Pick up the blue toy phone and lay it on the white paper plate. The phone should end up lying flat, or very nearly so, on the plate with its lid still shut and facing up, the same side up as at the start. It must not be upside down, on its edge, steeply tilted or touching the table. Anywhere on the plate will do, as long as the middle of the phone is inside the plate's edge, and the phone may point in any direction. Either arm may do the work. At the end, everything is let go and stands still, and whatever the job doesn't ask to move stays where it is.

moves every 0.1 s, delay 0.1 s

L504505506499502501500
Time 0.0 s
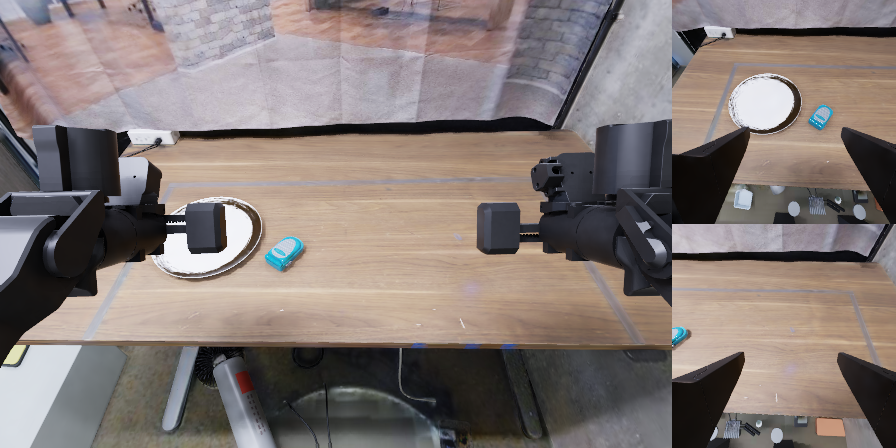C546 R563586337498565576600499503087 L438585338498566575600499503085

L508510512498505501500
L517524524495511502500
L524535534493516504500
L526542537491518505500
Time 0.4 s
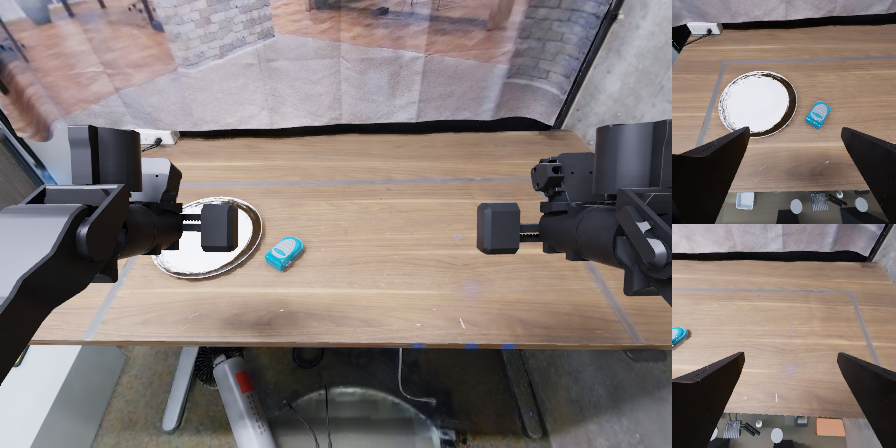C546 R563586337498565576600499503087 L444595346505571570599502490085

L524541535491519504500
L523543533491519503500
L523544533491519503500
L522547531491519503500
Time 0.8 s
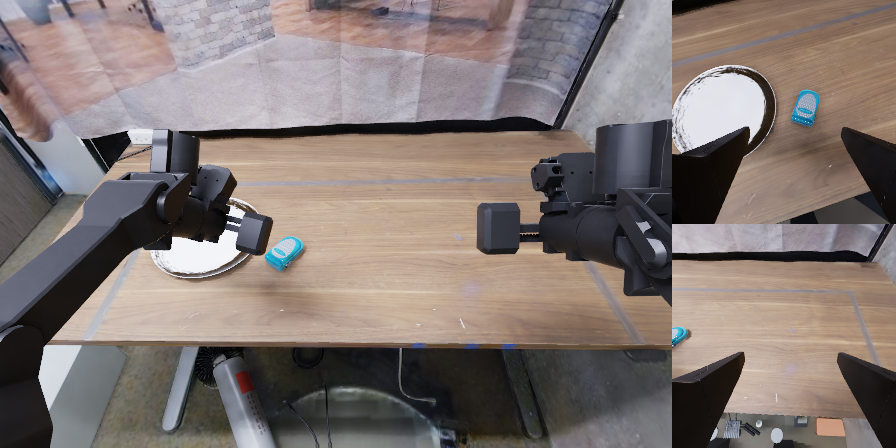C546 R563586337498565576600499503087 L453613360519581556593503464085

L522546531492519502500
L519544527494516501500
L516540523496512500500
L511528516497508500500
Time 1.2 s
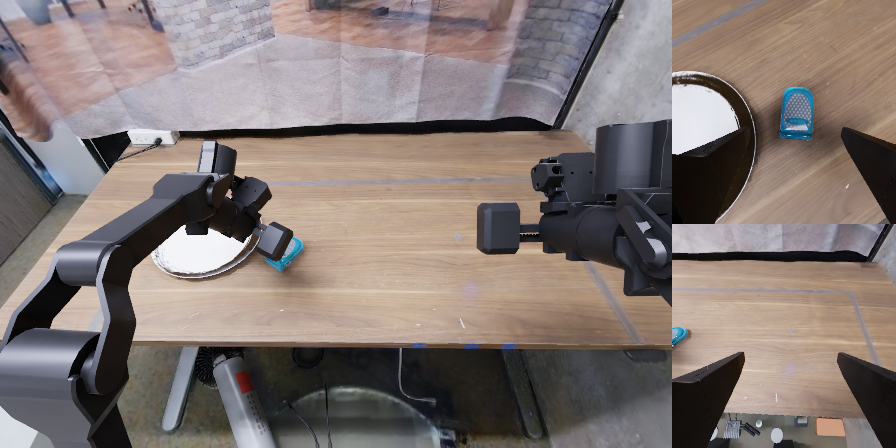C546 R563586337498565576600499503087 L461631370529586543583500444085

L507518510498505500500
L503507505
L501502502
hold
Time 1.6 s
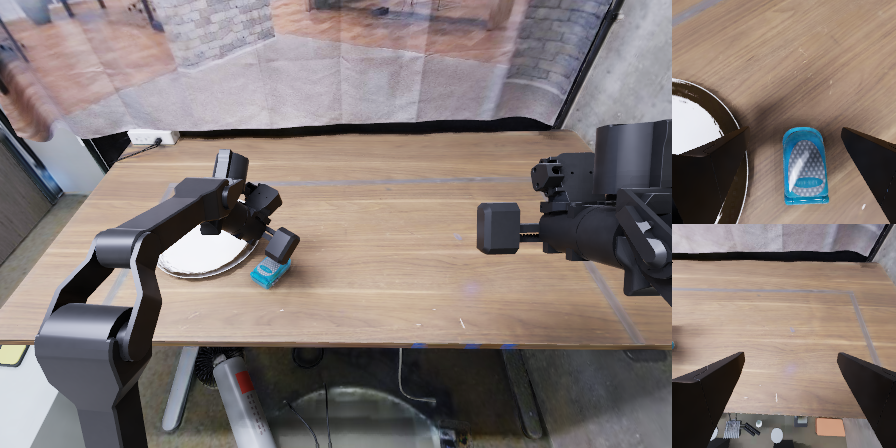C546 R563586337498565576600499503087 L463636373531587540580499440085

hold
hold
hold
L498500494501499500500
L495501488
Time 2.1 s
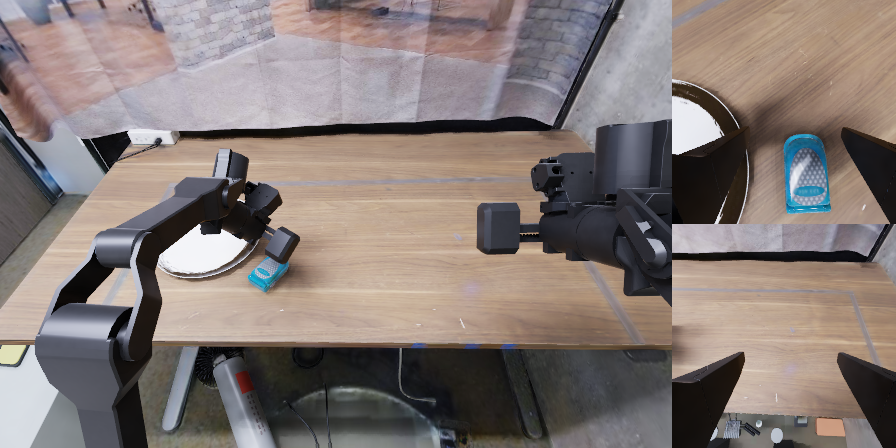C546 R563586337498565576600499503087 L463636372531586540580499440085

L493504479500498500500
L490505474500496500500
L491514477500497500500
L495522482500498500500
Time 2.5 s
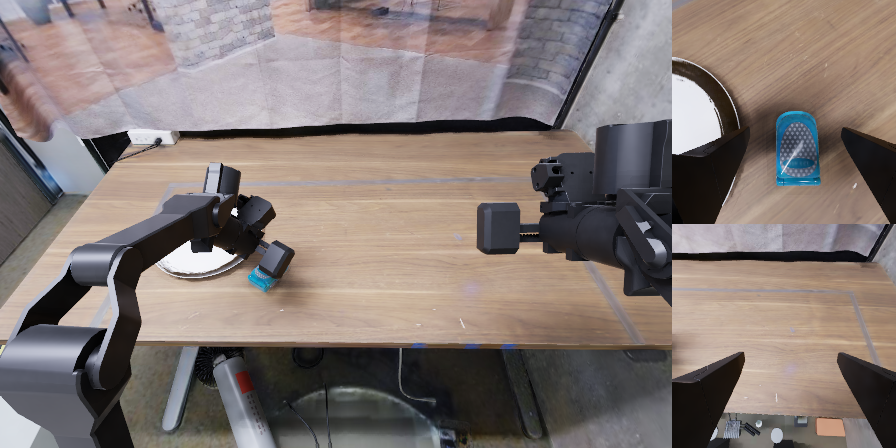C546 R563586337498565576600499503087 L460638363529586541583499444085

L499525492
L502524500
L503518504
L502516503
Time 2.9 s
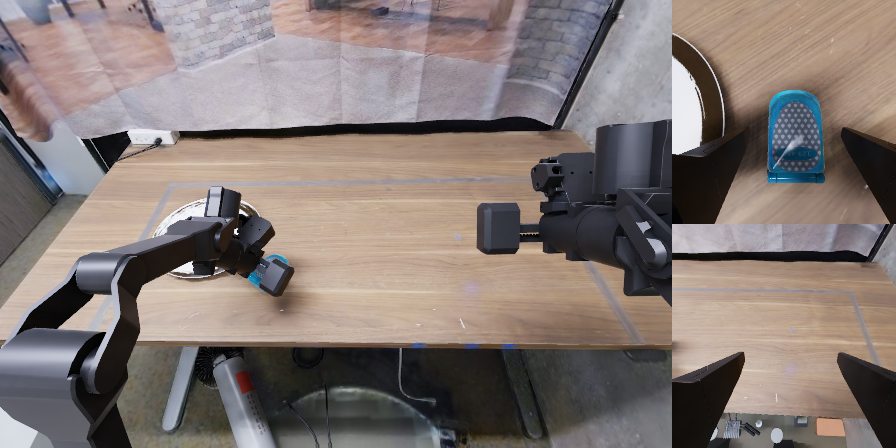C546 R563586337498565576600499503087 L460648362529586542583499444085

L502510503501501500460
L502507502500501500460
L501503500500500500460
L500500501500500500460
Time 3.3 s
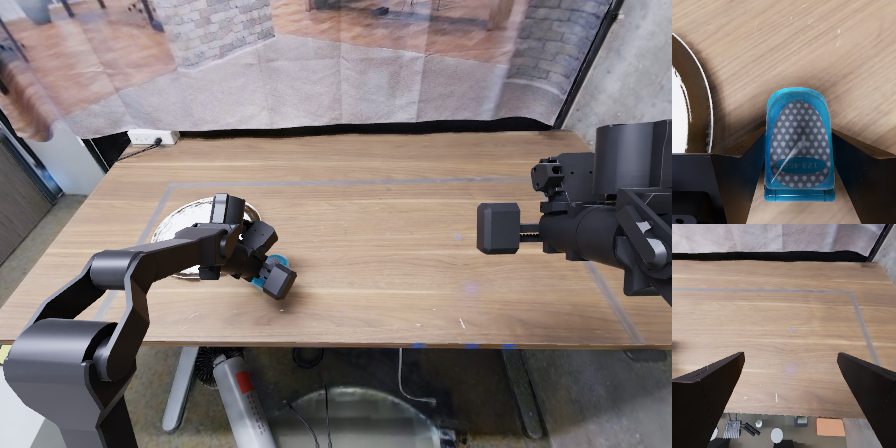C546 R563586337498565576600499503087 L460650363529586542583500444048

L500501499500500500460
L500501500500500501460
L500501499500500500460
hold
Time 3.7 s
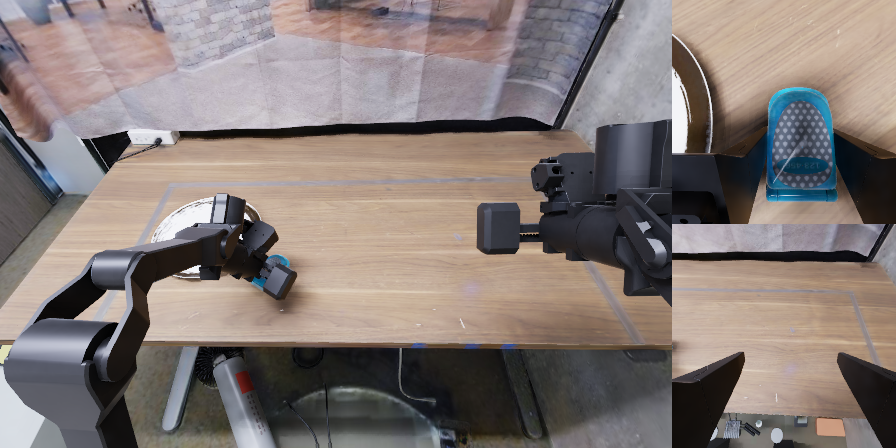C546 R563586337498565576600499503087 L460650363529586542583500444048

hold
hold
hold
L500495500
L500488500
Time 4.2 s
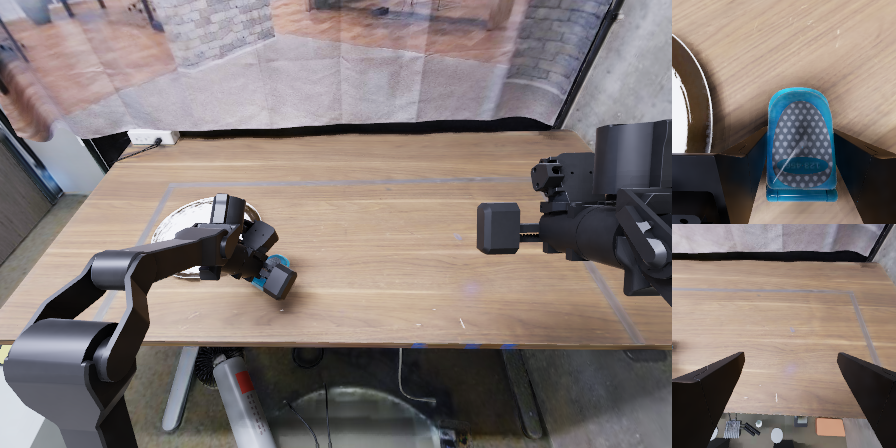C546 R563586337498565576600499503087 L460650362529586542583499444048

L494473505500497500490
L488461509501495500490
L473458518501490500490
L462463523500486500490
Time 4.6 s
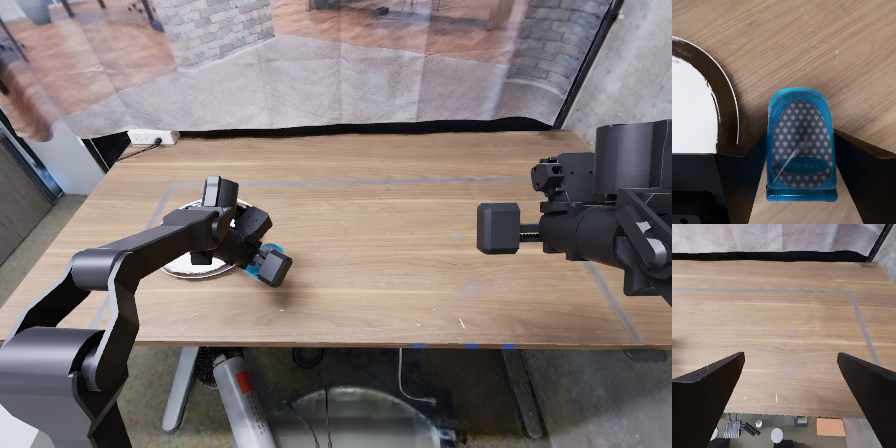C546 R563586337498565576600499503087 L455638366526586543586500449048

L453475528500483500490
L451485530500483500490
L449496531500483500490
L448502531501483500490
